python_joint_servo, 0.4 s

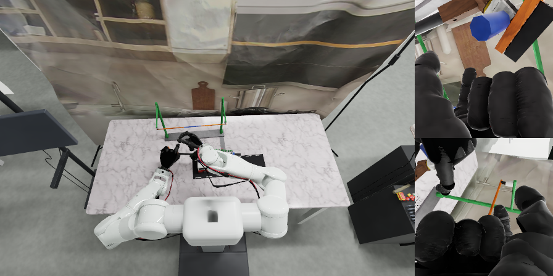R joints -42 -71 23 -113 61 41 -52, 444 162 361, 19 97 16, -79 5 62, 26, tips 2 -144 198, -7 -165 187, -12 -132 120, 20 -127 119, 24 -145 107. L joints 99 -35 -59 -107 61 24 32, 459 200 195, 59 -55 -59, 76 15 63, 40, tips -20 133 211, -12 176 197, -15 134 118, 3 130 110, 11 131 104. Camera -185 2 1382, 52 1 -85, -2 -100 -2
right.servo_j([-0.735, -1.232, 0.404, -1.970, 1.063, 0.717, -0.906])
right.gripper.move(0.026)
right.move_thumb(0.002, -0.144, 0.198)
right.move_index(-0.007, -0.165, 0.187)
right.move_middle(-0.012, -0.132, 0.120)
right.move_ring(0.020, -0.127, 0.119)
right.move_little(0.024, -0.145, 0.107)
left.servo_j([1.723, -0.615, -1.030, -1.868, 1.058, 0.423, 0.560])
left.gripper.move(0.040)
left.move_thumb(-0.020, 0.133, 0.211)
left.move_index(-0.012, 0.176, 0.197)
left.move_middle(-0.015, 0.134, 0.118)
left.move_ring(0.003, 0.130, 0.110)
left.move_little(0.011, 0.131, 0.104)

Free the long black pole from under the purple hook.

right.servo_j([-0.540, -1.174, 0.252, -1.920, 0.890, 0.700, -0.801])
right.gripper.move(0.028)
right.move_thumb(0.003, -0.144, 0.197)
right.move_index(-0.007, -0.164, 0.187)
left.servo_j([1.636, -0.682, -0.862, -1.836, 1.443, 0.598, 0.386])
left.gripper.move(0.046)
left.move_thumb(-0.021, 0.131, 0.212)
left.move_index(-0.013, 0.177, 0.198)
left.move_ring(0.003, 0.130, 0.109)
